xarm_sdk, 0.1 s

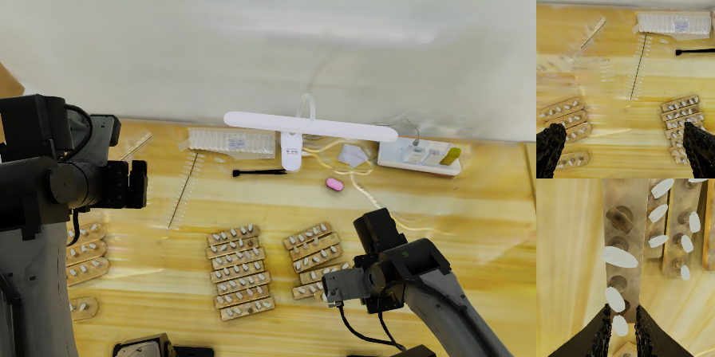R 160 -167 65, -1 1 -100, 97 23 -1, 20. L 273 281 292, 43 0 -90, 2 -100 0, 94. Camera 52 34 854, 39 1 -92, 5 -100 1
right.set_servo_cartesian([159.6, -166.6, 65.2, -179.6, -0.5, 103.3])
right.set_gripper_position(185)
left.set_servo_cartesian([272.8, 280.8, 292.4, 179.8, -25.2, 1.1])
left.set_gripper_position(850)

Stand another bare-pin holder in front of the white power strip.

right.set_servo_cartesian([171.6, -213.0, 71.6, -179.4, 0.0, 97.0])
right.set_gripper_position(92)
left.set_servo_cartesian([272.6, 280.7, 292.4, 179.8, -25.2, 1.1])
